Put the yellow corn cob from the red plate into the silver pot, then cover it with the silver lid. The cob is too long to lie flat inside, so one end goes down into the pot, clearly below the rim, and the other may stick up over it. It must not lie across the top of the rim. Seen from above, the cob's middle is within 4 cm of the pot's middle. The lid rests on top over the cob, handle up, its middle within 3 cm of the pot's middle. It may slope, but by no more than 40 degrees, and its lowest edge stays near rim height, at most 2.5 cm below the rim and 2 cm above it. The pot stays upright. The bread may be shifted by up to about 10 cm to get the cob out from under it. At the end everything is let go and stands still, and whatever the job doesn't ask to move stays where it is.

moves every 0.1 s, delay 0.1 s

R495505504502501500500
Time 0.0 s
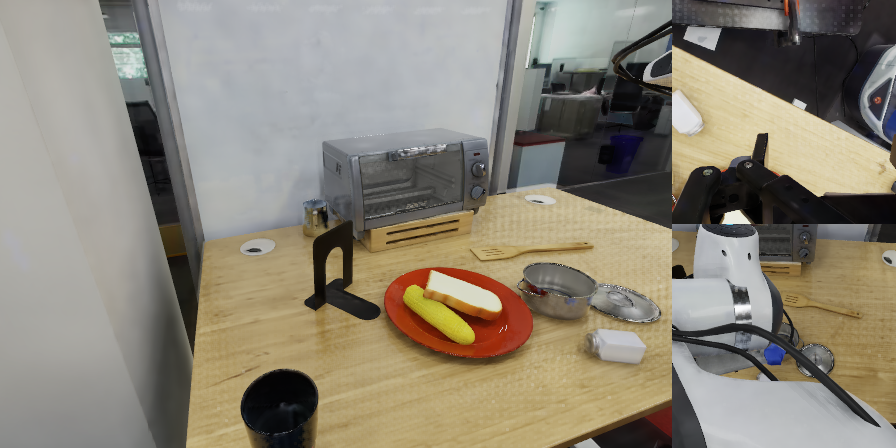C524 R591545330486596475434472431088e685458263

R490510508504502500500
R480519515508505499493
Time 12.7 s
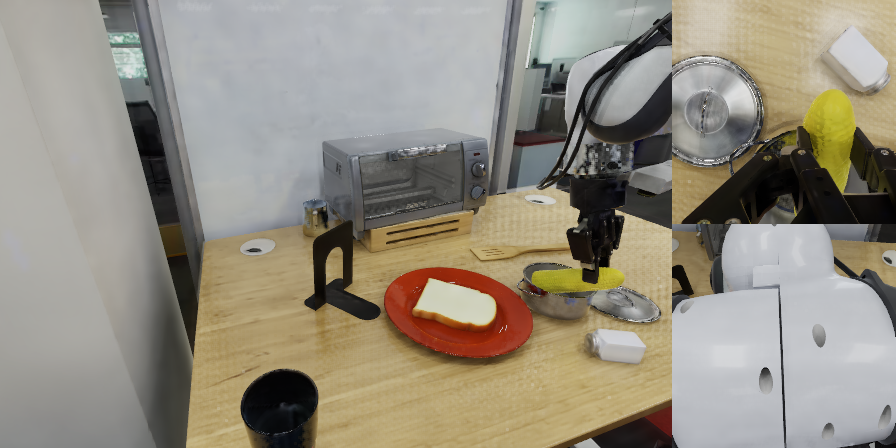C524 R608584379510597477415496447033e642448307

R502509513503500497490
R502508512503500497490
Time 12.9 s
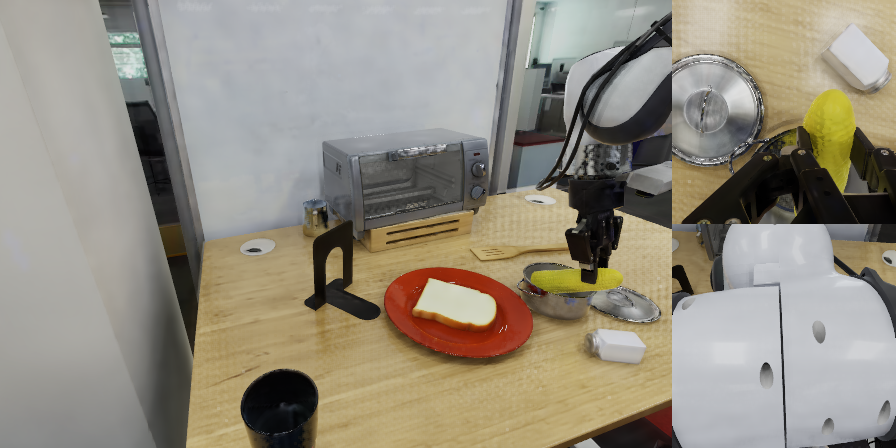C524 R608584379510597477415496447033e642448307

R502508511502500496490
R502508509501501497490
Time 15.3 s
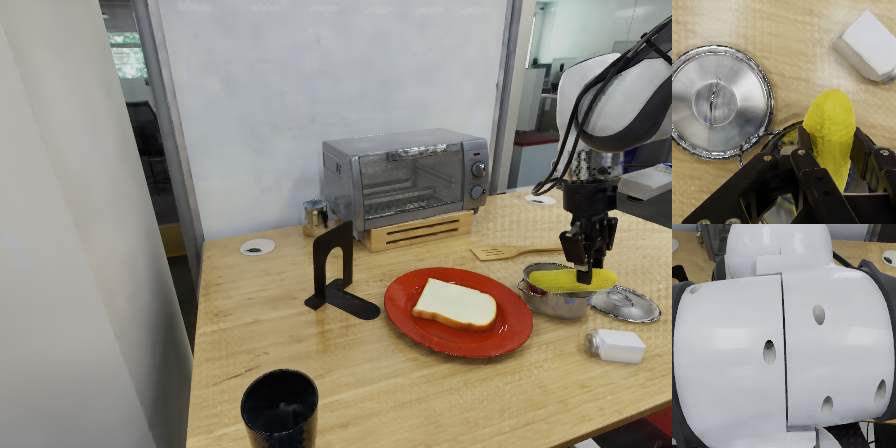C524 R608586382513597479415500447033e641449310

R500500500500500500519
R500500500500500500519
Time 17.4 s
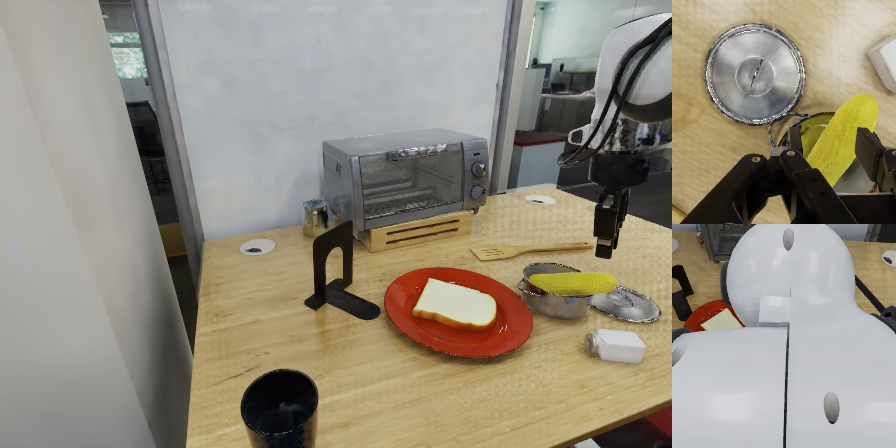C524 R619577387506600492435498424041e647446298

R542529511508482507500
R529521510506486505500
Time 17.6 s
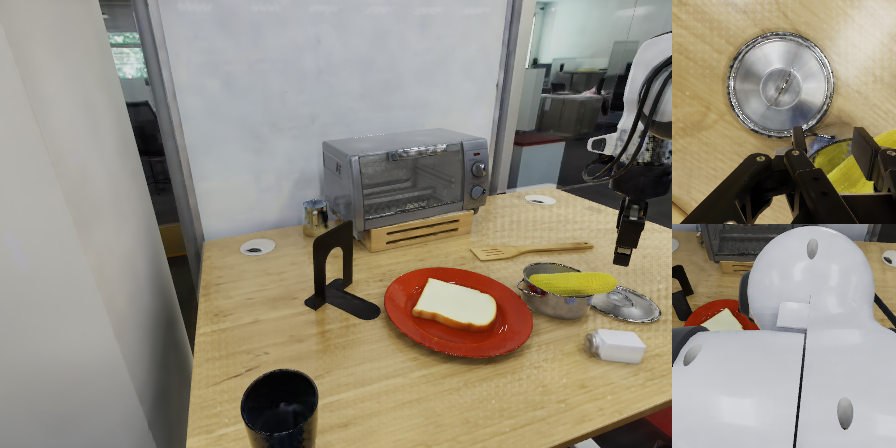C524 R628582388503600497444499417038e649446298

R519516510505490504500
R508511509504494503500
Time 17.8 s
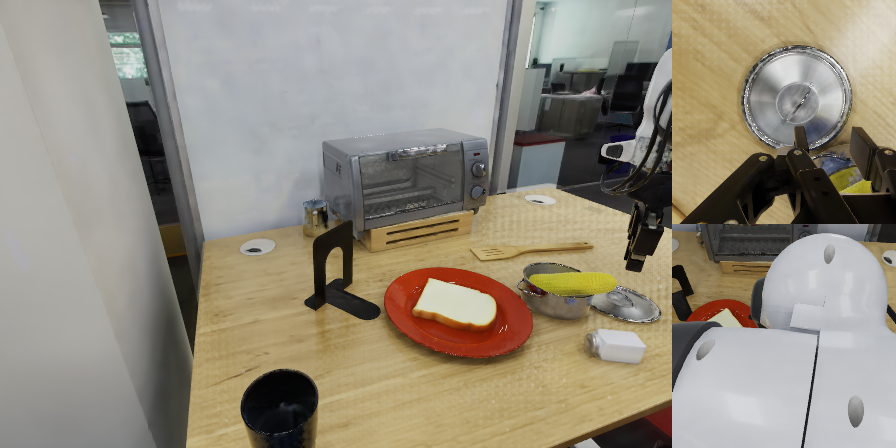C524 R632584388502600498448500415038e650446298

R502508508503496502500
R499506508502498502500
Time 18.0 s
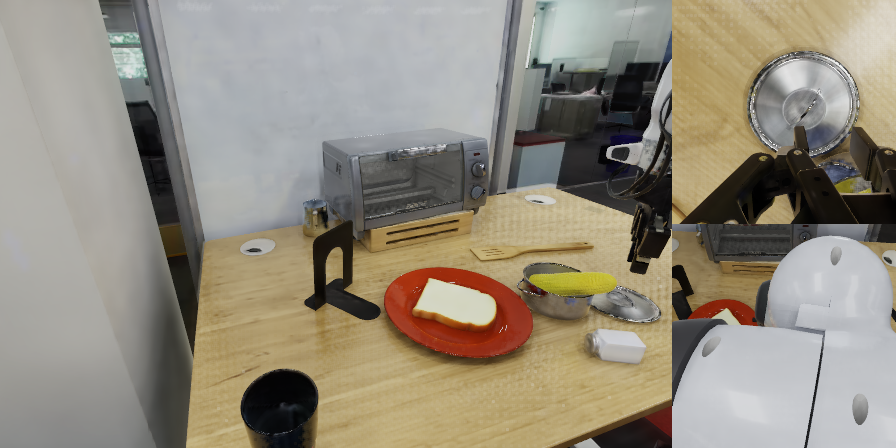C524 R632584388502600499449500414038e650446298

R499505508
R499505508
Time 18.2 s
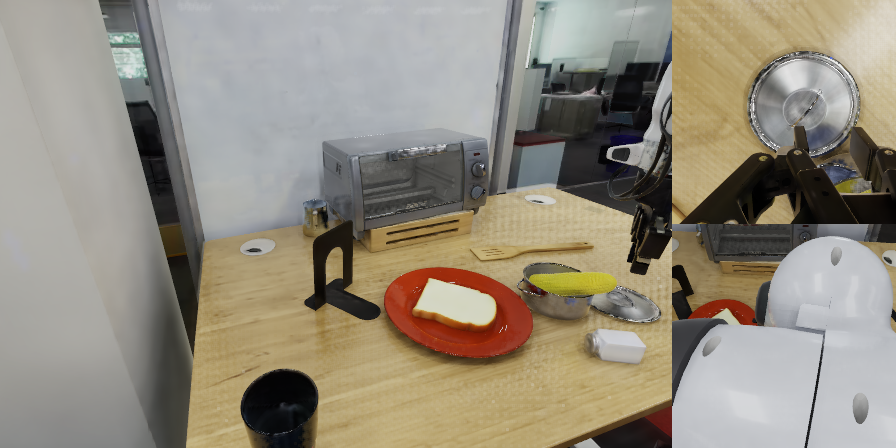C524 R632584388502600499449500414038e650446298

R499505508
R499505506
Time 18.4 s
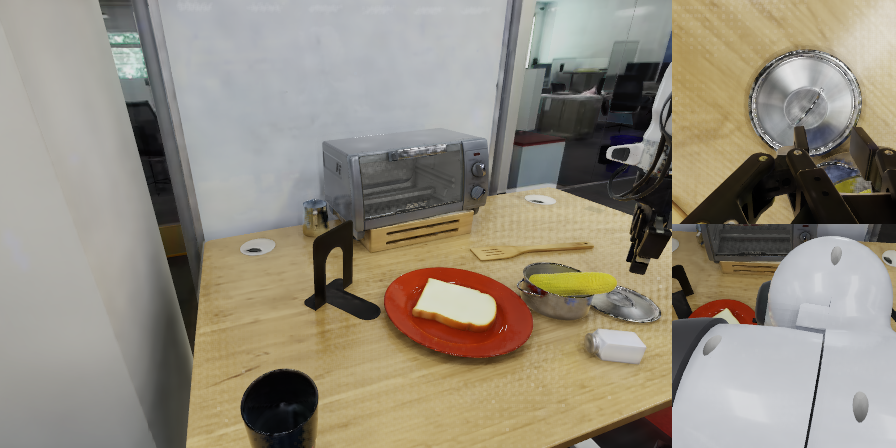C524 R632585389501600500450501414038e649446299

R500504504
R499502503
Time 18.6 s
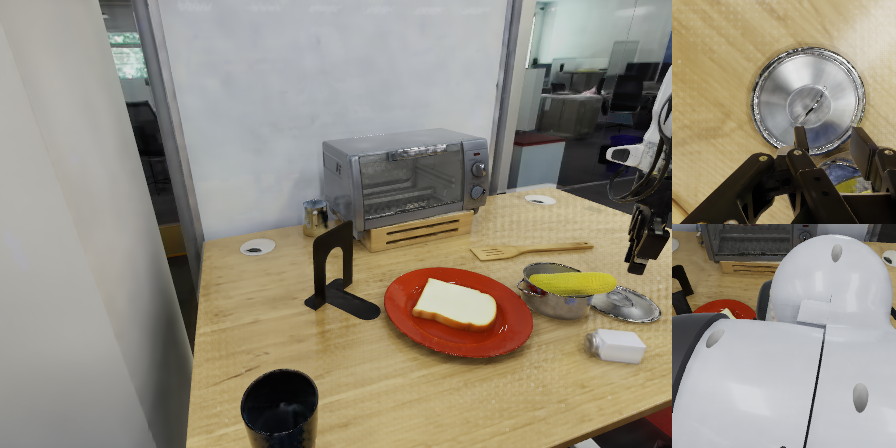C524 R632586389500600500450500414038e649446300

R499500502
R499498502
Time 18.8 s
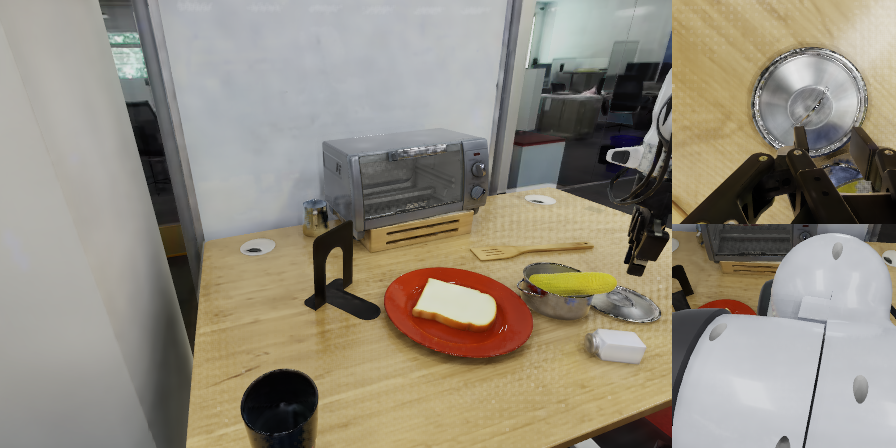C524 R632586390500600500450500414038e649446300

R499498502
R499498501
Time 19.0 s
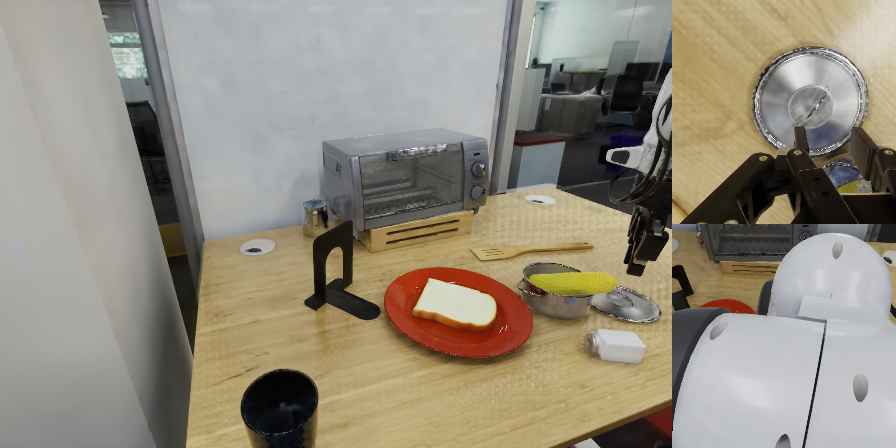C524 R632586390500600501450501414038e649446301

hold
hold
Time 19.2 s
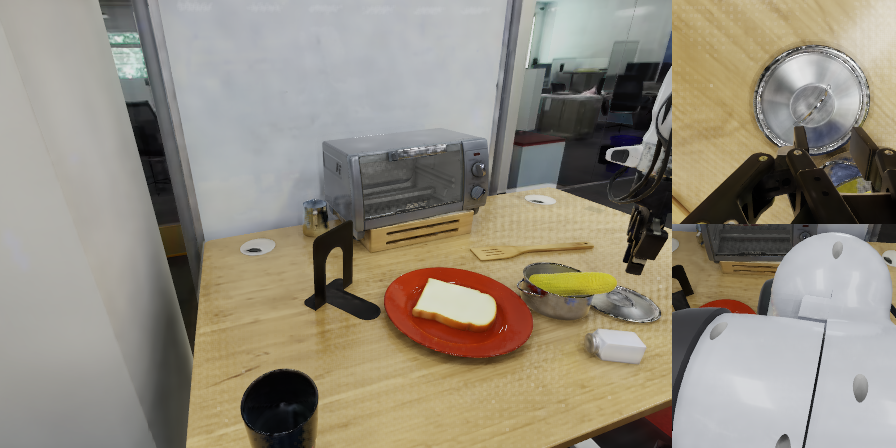C524 R632586390500600501450501414038e649446301

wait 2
R500504500
R501509500499499500500
R501516501
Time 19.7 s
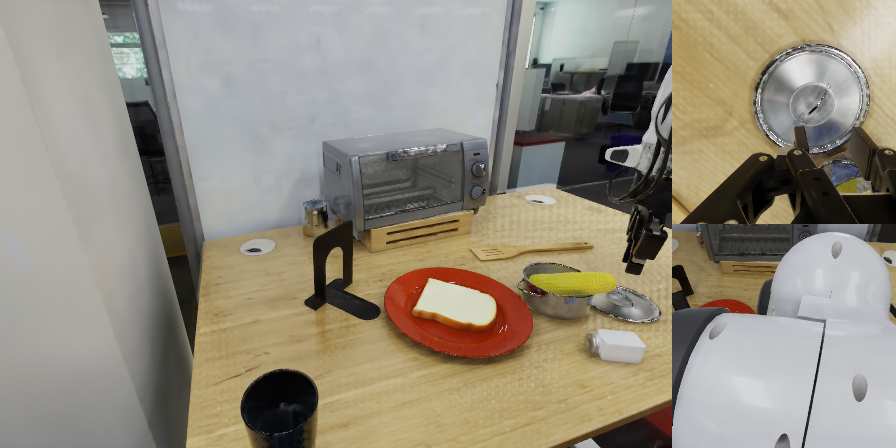C524 R632586390500600501450500413038e649446301

R501522502500497500500
R502526504
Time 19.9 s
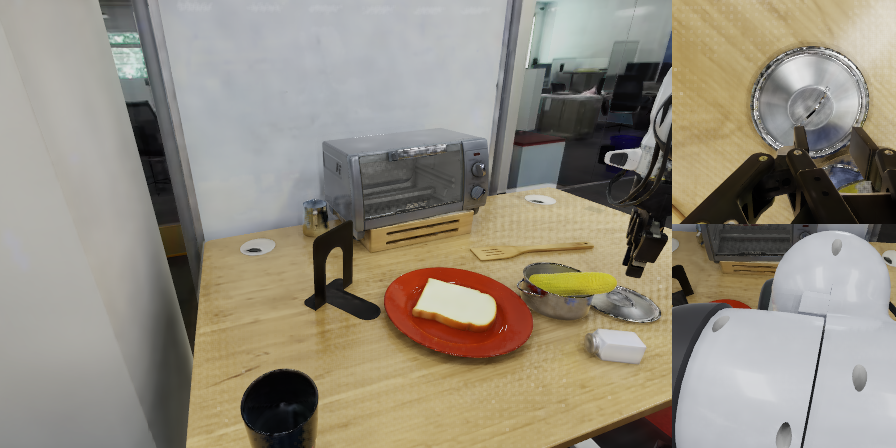C524 R632588390500600500451500413038e648447303

R502528504
R502528503
